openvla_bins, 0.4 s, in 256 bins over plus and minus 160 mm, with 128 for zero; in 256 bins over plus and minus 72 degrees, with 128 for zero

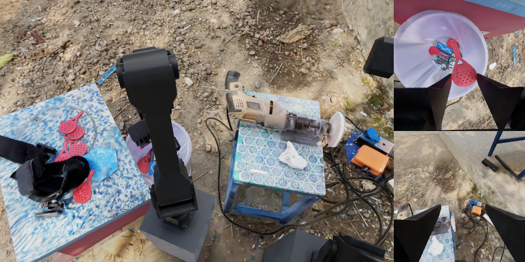R 402 -120 494, 29 -26 92, 93 30 -21, 86. L -131 7 850, -19 30 93, -49 -85 17, 46. Camera 639, 0 -52 -86

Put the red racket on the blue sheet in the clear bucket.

128 128 128 128 128 128 255 124 133 145 135 124 130 121
